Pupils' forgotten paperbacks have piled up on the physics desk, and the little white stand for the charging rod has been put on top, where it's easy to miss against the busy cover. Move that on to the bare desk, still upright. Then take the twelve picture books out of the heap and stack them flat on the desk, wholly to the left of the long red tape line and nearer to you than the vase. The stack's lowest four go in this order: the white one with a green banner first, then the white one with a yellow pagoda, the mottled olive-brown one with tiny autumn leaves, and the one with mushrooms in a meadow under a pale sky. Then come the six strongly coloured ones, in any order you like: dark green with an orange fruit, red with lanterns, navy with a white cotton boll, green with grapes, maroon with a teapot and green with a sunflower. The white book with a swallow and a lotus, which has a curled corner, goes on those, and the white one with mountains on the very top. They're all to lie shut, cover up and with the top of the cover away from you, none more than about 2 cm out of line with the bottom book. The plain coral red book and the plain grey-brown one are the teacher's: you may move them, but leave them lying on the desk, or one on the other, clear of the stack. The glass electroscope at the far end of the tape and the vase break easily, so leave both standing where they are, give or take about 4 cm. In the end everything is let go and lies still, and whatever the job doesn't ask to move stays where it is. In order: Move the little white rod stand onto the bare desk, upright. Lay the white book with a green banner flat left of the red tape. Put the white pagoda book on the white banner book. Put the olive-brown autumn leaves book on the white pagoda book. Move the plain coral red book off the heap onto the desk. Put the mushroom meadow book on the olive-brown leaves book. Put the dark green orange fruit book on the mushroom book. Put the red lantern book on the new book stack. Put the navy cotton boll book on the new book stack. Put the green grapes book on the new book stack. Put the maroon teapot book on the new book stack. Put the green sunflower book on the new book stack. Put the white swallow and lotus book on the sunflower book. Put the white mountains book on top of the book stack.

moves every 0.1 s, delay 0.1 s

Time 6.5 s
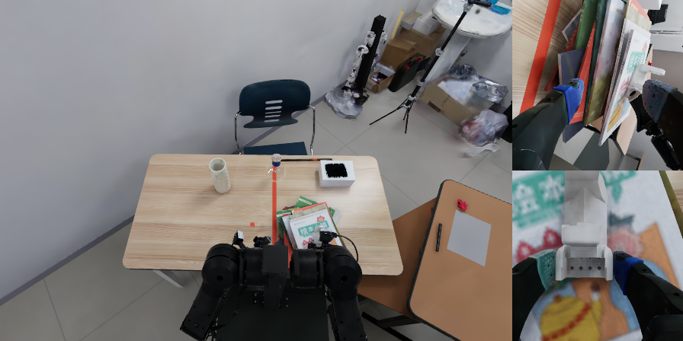C557 R559779337504577563600502491044e561725253 L506774338567547557542412523051e453728261

R509479505500502500490
R518484515500505500490
R524492523500507500490
R522495524501507499490
R522500523500507500490
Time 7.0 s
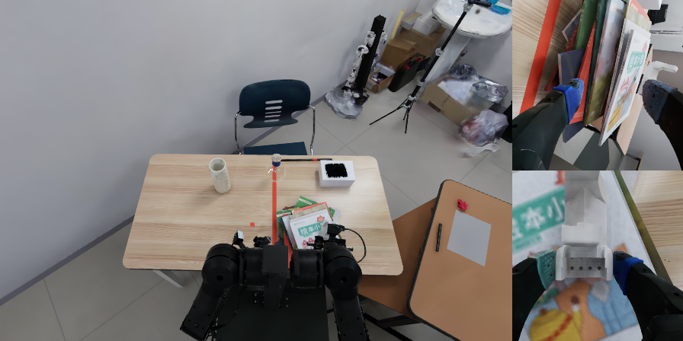C557 R568774344509578562599502484044e564728257 L506774338567547557542412523051e453728261

R523504525499508501490
R529503529500509500490
R517502519500506500490
R518502518500506500490
R521504522499507500490
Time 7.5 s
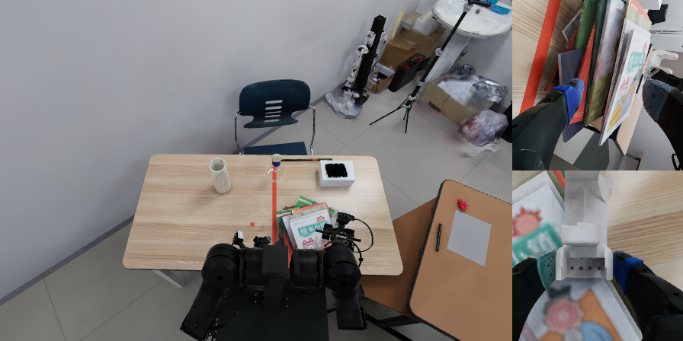C557 R578776353515580559596502473044e566735269 L506774338567547557542412523051e453728261

R528503529499509500490
R517501519500506500490
R517502518500506500490
R521504521498507501490
R527503528499509500490
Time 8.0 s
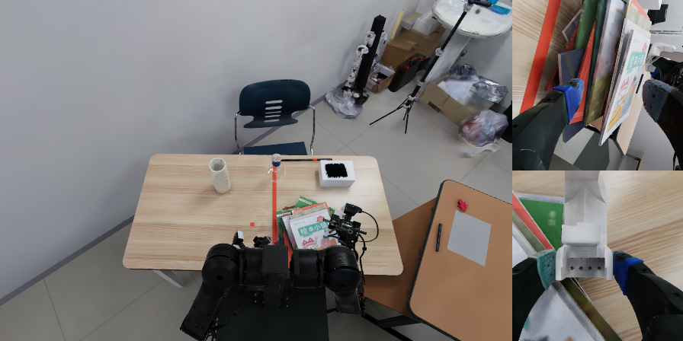C557 R587778362521581555593501463044e569738279 L506774338567547557542412523051e453728261

R518501519500506500490
R517504518499505500490
R521507522499506500490
R525506527499508500490
R522513525500505500490
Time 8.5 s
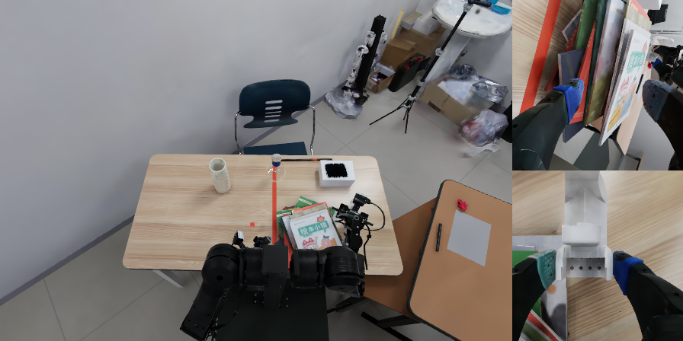C557 R600781373527582550587501451044e572739294 L506774338567547557542412523051e453728261

R521519523500503500490
R517522517
R516523516
R517525518
R513522513
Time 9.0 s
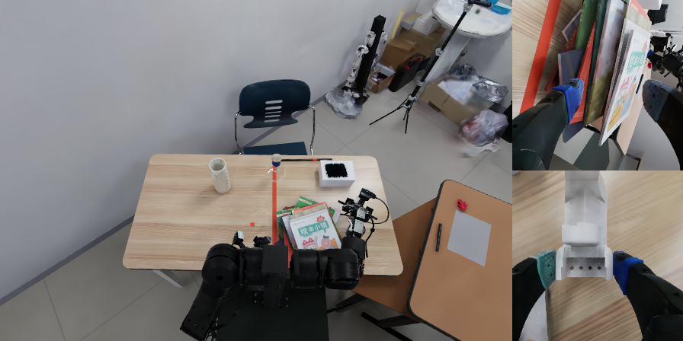C557 R610792382529582549586501449044e573736307 L506774338567547557542412523051e453728261

R508519509
R506520507
R503519504
R501515501
R499509500
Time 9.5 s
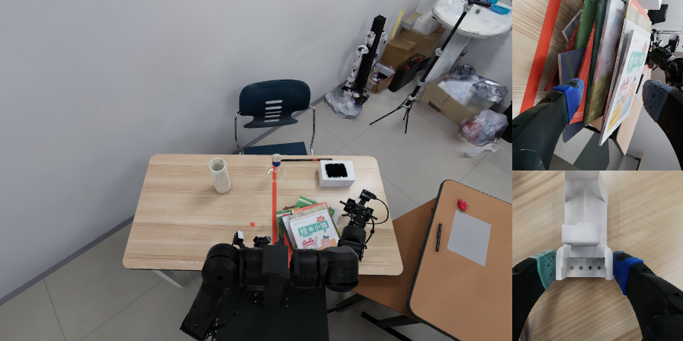C557 R613801385529582549585501448044e573732317 L506774338567547557542412523051e453728261

R498504501
R498500503501499500514
R498499504501499500509
R499499503501500500507
R498499502
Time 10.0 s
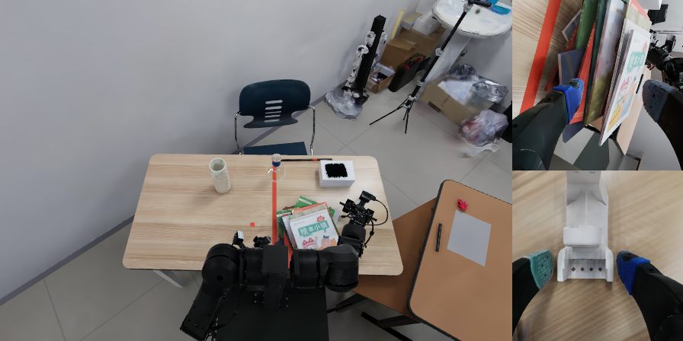C557 R613802385529582549585501448053e574731319 L506774338567547557542412523051e453728261

R498499502
hold
R497496498500499499511
R496492495500499499511
R492482489500500500509
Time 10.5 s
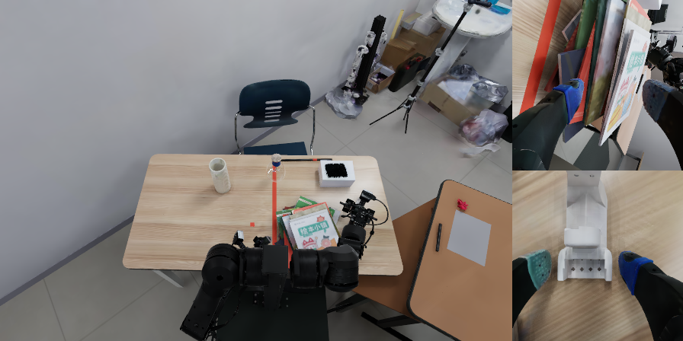C557 R613801384530582549586500448060e573732317 L506774338567547557542412523051e453728261

R489474485
R488473487
R489477489
R493487494
R496495498
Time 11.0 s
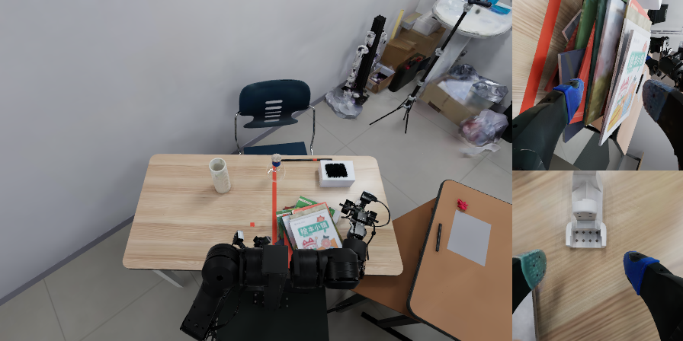C557 R609790378530582549586500448065e573738303 L506774338567547557542412523051e453728261

R498500499
R498501499
R498501500
R498501500
R498501500
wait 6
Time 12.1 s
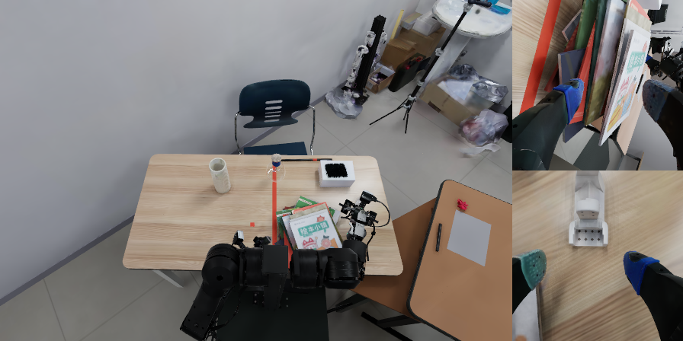C557 R609790378530582549585500448065e573738302 L506774338567547557542412523051e453728261

hold
R497495496501496500500
R494490493502493501500
R491480487504488501500
R491472483507484501500 Le515502494
R495479487505489499500 Le518502493
R495481486504489499500
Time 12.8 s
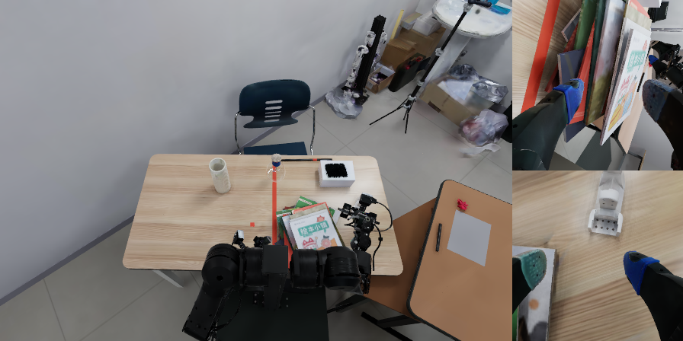C557 R604782372517579559593506464065e575737291 L506774338567547557542412522051e455729261

R489475484505484501500
R495480487504488500500
R491484484505488500495 Le512501496
R483484478506484501494 Le514501496
R490489481504489499500
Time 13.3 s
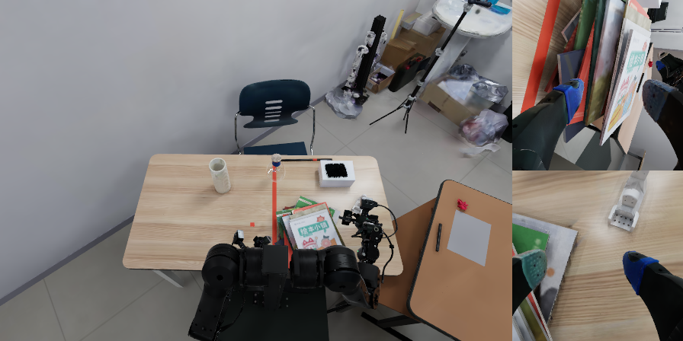C557 R597774366501574567598511486063e577735281 L506774338567547557542412522051e459729259

R489495481504490499487
R482497476506486501488
R483500474504488501492
R483501474504488501486 Le508501498
R480499473505486501487 Le508501498
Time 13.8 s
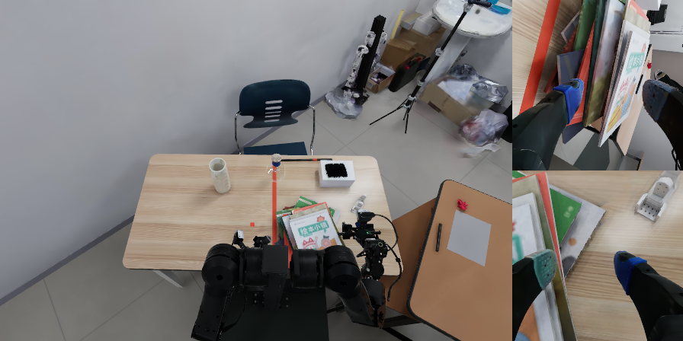C557 R588772355484567572599513510044e577729267 L506774338567547557542412522051e461729259

R483501474503488501492
R482509479503490501493e508482484
R480516482504491501494e509483488
R483524485500493500500
R492524493
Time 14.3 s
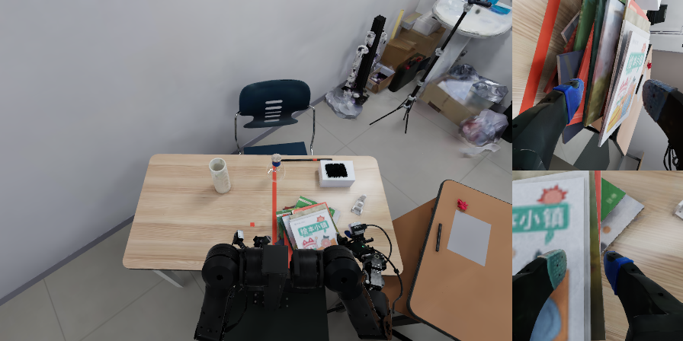C557 R579777346471563572595513527031e578724260 L506774338567547558542412523051e463730258

R495515500e509497505
R494509501e512494504
R490504497
R485503493
R482503491 L502500500
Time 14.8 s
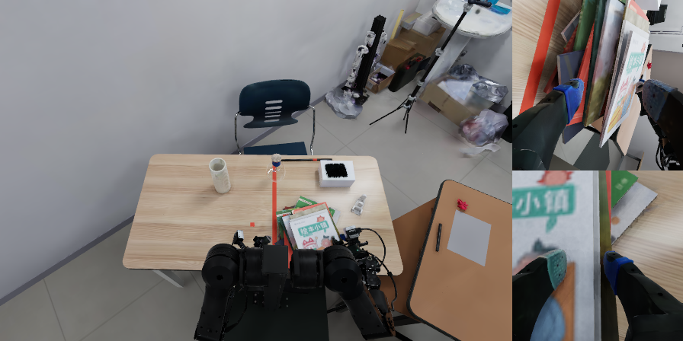C557 R576780346472562573596513526031e579723261 L506774338567547558542412523051e463730258

R479503491e500494494 L503500500
R479502491e501494495 L514500501
R479502490498497501500 L522500502
R486502493 L521498503
R491501496 L516497505
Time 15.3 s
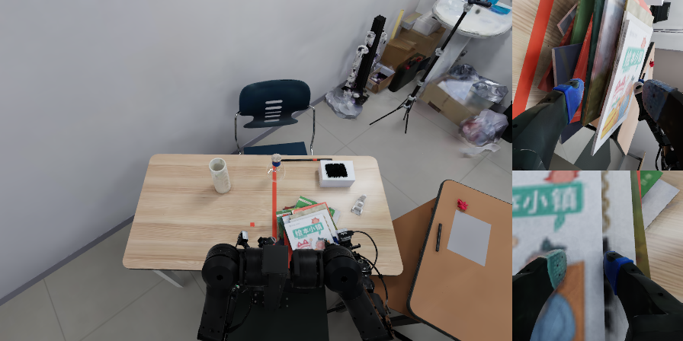C557 R568781344471562573596513526031e578721258 L511775338567548557542413523051e465730258

R493501497 L515498504
R494501496 L515498504e495504506
R495501497 L512498504e491504507
R495501497 L509499502
R495501497 L508500502
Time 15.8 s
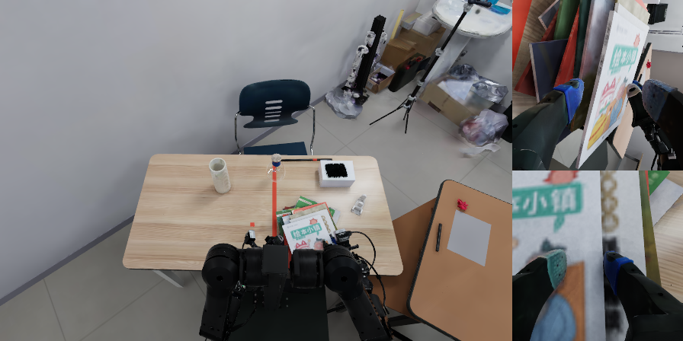C557 R567781343471562573596513526031e577721258 L517774339567547557542412523051e466732260

R496501497 L505500502
R498499497 L506498502501499500500e493503505
R499498498 L507499502e492503506
R499498498 L506499500
R500498499
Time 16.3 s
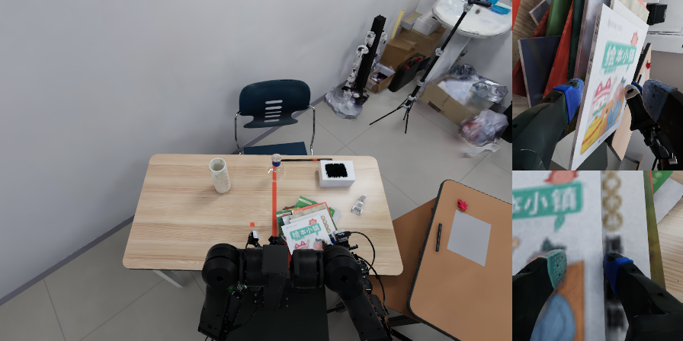C557 R567780343471563572595513527031e577721257 L520774339567547558542412524051e465733261

R500498499
hold
hold
hold
hold
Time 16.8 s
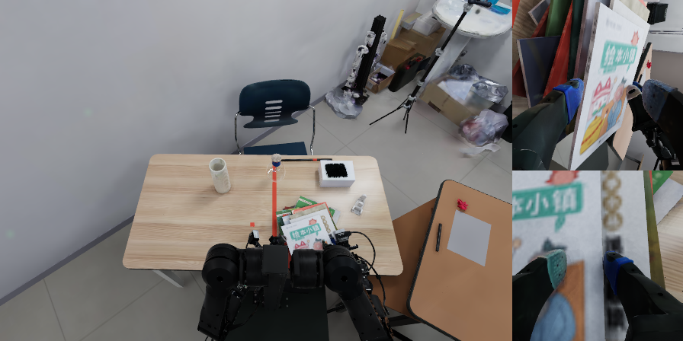C557 R567780343471563572595514527031e577721257 L520774339566547558542412523051e465733262

hold
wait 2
L502504500500500499500
L504509499500500498500
R500501500 L507516498501500497500
L510520499502500496500
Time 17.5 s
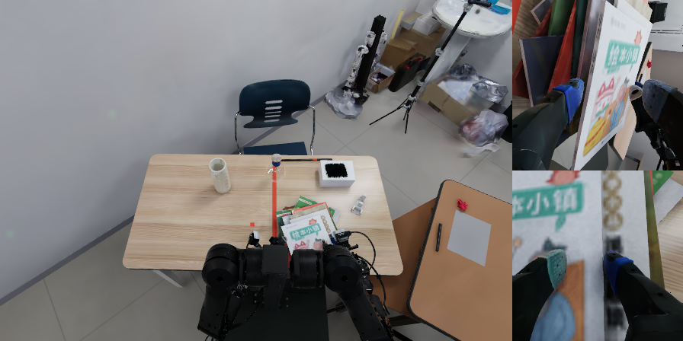C557 R567780342470563572595513527031e577721257 L521777338568545558541411522051e465734263

R500502500 L514516502500500497500
R500502500 L516510506e504509513
R500502500 L519501510e504510514
R499502500 L519500510
R499502500 L515498510501500499500
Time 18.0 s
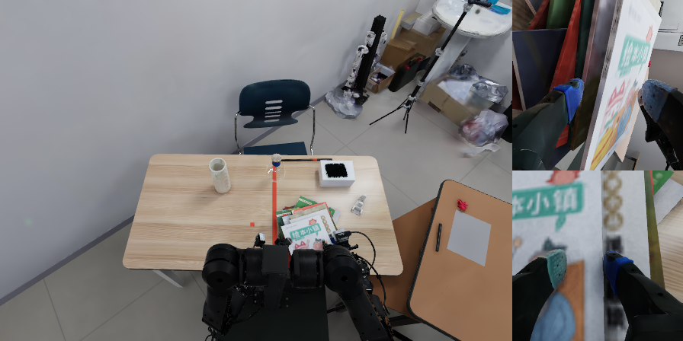C557 R567780342470563572595514528031e578720257 L528783340569544558539411522051e467737267

R499502500 L512496508
R505495500 L506494504501500498487e497503506
R511487500 L503492501502500497487e493501503
R528478501 L499492499502500498478
R539473502500500498500 L498490500502500498484
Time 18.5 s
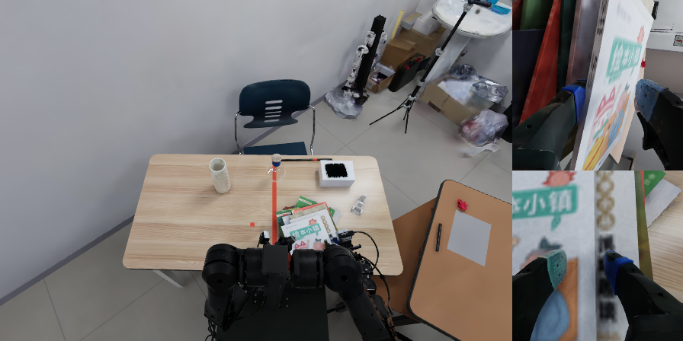C557 R571776342469563572595515528031e580718258 L531781342570541559536409521033e467738270

R545480511498503493500 L499488500502500497477
R542488518495505490500e523489516 L499489498502500497484
R533494523495506489500e520495520 L497484502501500497482
R528496525496506489500 L494479505501500497490
R514499515498504494500 L487471513501500499493
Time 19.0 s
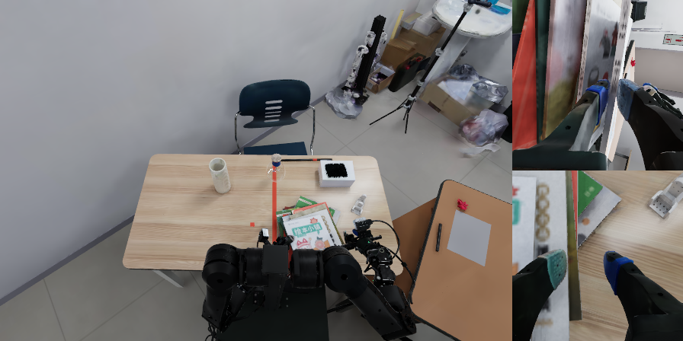C557 R589769349484572568598502520031e589713262 L531772343573535559531406517006e465738270

R505499506 L481468517500499500495
L471471521501500501500
L466475521503503501500
L454488520503505503496e483500509
L446496519503507504496e483499509
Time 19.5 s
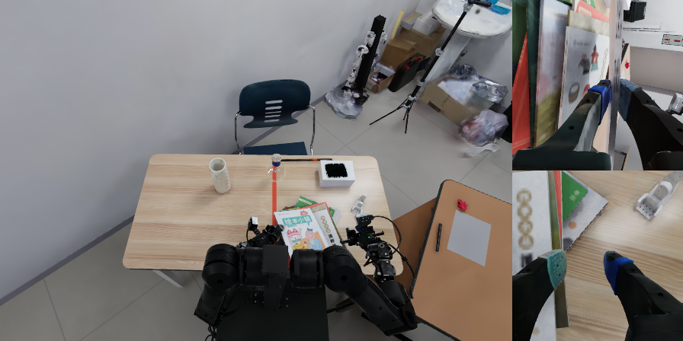C557 R591769351486572568598500519031e590713264 L517763351574538556534408518005e458738273

L442501519503506505496
L442502519503506505496
L442502518502506505496
L441501519502506505496
L442500520503506504496
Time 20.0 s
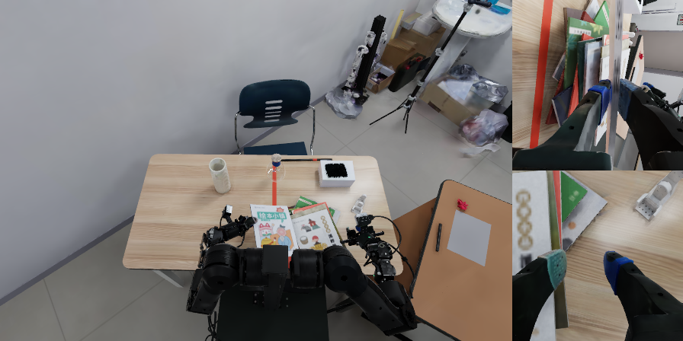C557 R591769351486572568598500519031e590713264 L489765359577543546544411511005e451738281

L442499521503505504496e495505536
L442499522503505504496
L442498522503505503496
L444501520502505505496
L447504520502504507496
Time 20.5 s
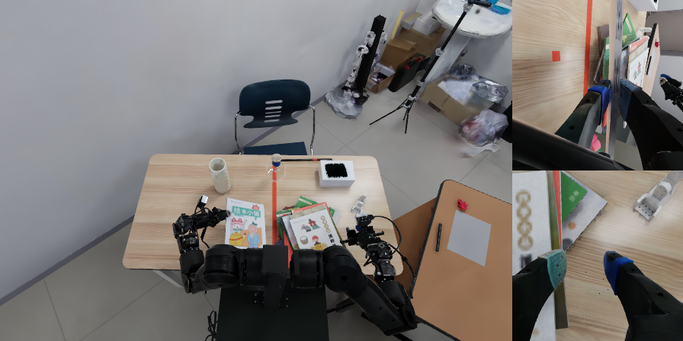C557 R591769351486572568598500519031e590713264 L462768368579548538551414503005e447738297

L461514515502502510496
L473522509501501512496
L488517504501500508496
L495509502500500504496
L499502502
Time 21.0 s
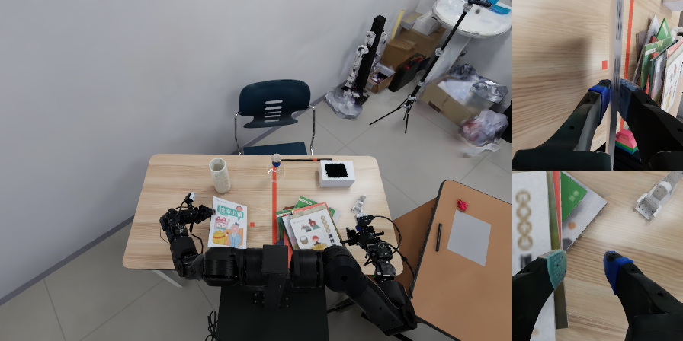C557 R591769351487572568598500519031e590713264 L450775371572559537563422500005e442733306

hold
hold
hold
L500503501500500500507
L500507502
L499514502500499501500
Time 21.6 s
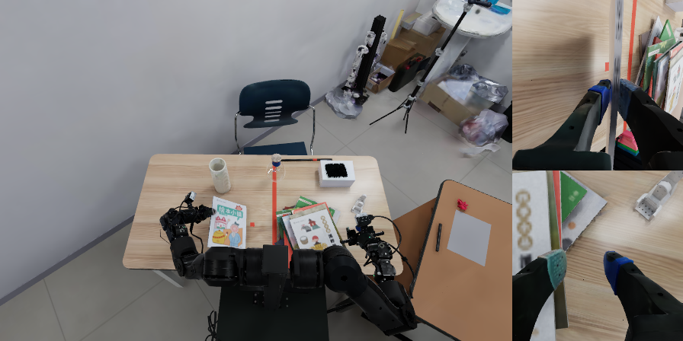C557 R591769351487572568598500519031e590713264 L449777372571560537564423500005e442733307

L499519503
L496525502500499506500
L492527502500500511500
L490529501500501515514
L491534498498501517500
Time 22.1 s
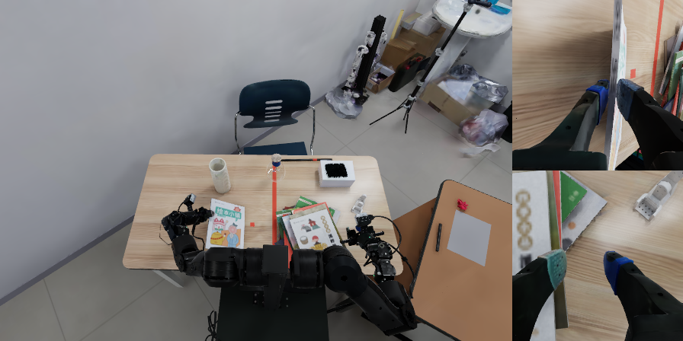C557 R591769351487572568598500519031e590713264 L445787374563567540573432500010e442733309

L495532497498501515509
L499530498499501513500
L502520498499501508517
L505513496498501505515
L508504497499501501526
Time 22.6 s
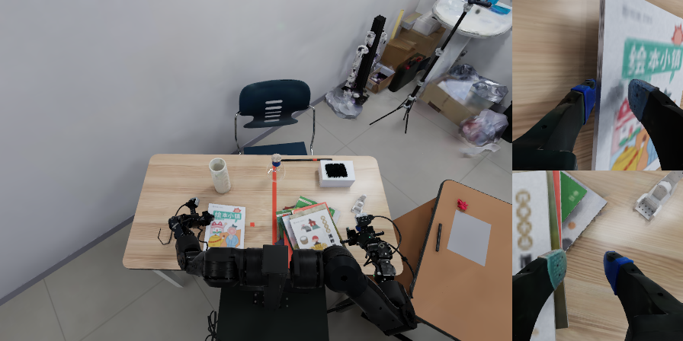C557 R591769351487572568598500519031e590713264 L441798374545580539587451500035e443734309

L511500498500501500518e497501491
R499501500 L508497497499500499527e495499491
L502496495499501500519
R488504498502497504500 L494487496499501501524
R478507496504494507500 L492480496499501501515
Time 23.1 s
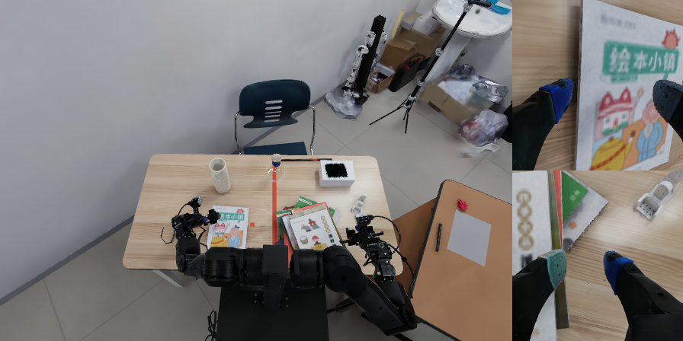C557 R589770351484571569598502520031e589714264 L444795374546580539587450499076e442734306

R472517494504494507500 L500476494500499499511
R473523495504495506500 L510476489500497497500
R480518496503497505500 L513486488499499497500
R491513499 L520495484499498496495
R497511501 L528497482499496493495
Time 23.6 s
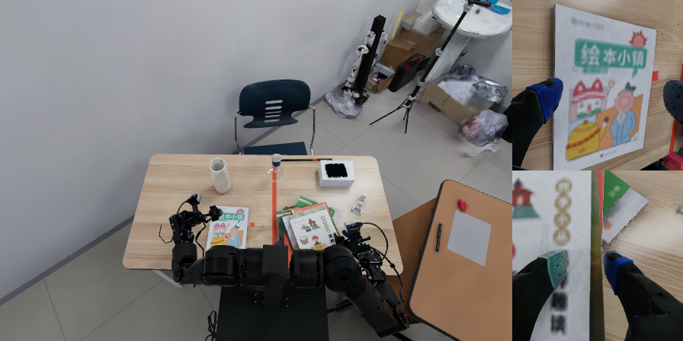C557 R579778349474565571596509528031e587718264 L447785372547577542585447503085e441734298

R497513501 L538497480500496491500
R498509500 L525501485499497494500
R498504500 L525501485499497494495
R497503500 L528498485500495493495
R496504500 L538497482500495490500
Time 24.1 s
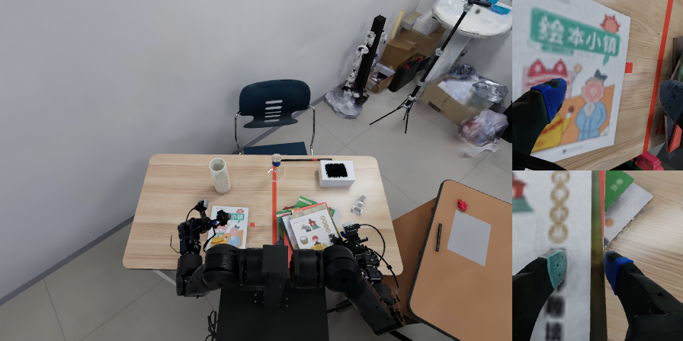C557 R578782349473565571596509528031e585720265 L461783365553571546578437507078e445736288

R498503500 L525500485499497493500
R494502497 L525499486499497493495e522507483
R491502496 L529497486500495493495e527507480
R488503494 L539496482500494490495
R489504493 L526499486499496493500
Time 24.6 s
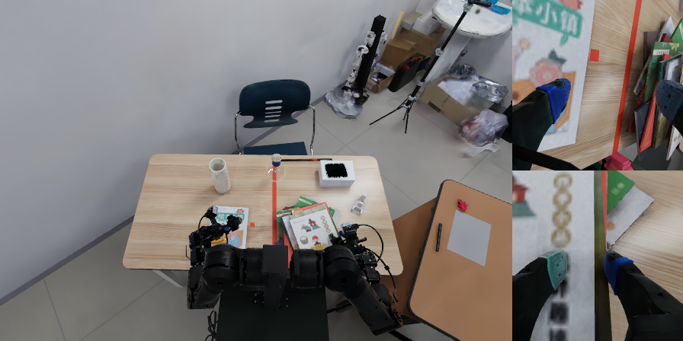C557 R576782350475564573596508526031e584721265 L475780359558563551568428512072e454739279

R488504492 L525499486499496494494
R487504491 L529498485500495493494
R484505490 L539497481500495490495
R487505491498498501500 L526500485499496493500
R487505491497498501500 L526498486499496494494
